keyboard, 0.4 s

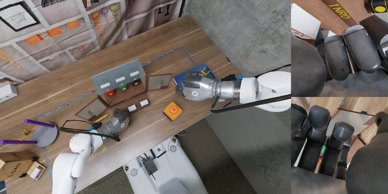R 179 523 245, 1 67 74, 100 1 -1, 42, tips -53 -133 240, -51 -188 240, -11 -127 172, 11 -127 167, 23 -134 139. L -148 730 157, -35 58 74, 90 0 43, 41, tips -75 139 221, -76 194 222, -32 148 128, -13 151 125, 2 166 111. Camera 776, 0 94 33, 100 0 0

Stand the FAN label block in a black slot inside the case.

L> d1 f10 s1 q1 x41
